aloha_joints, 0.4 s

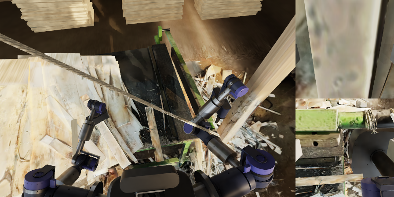R joints 157 -98 -52 -110 -85 145 12, 405 -435 1174, -8 0 -100, -100 -6 8, 90. L joints 47 92 -83 -71 -6 113 -55, 556 338 885, 0 1 -100, 51 -86 -1, 89. Camera -105 6 2148, 57 -4 -82, -9 -100 -2
[0.823, 1.598, -1.441, -1.233, -0.101, 1.967, -0.953, 0.99, 2.742, -1.706, -0.912, -1.919, -1.485, 2.534, 0.208, 1.00]

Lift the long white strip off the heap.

[0.830, 1.598, -1.441, -1.217, -0.101, 1.945, -0.950, 0.92, 2.742, -1.706, -0.912, -1.919, -1.485, 2.534, 0.208, 1.00]
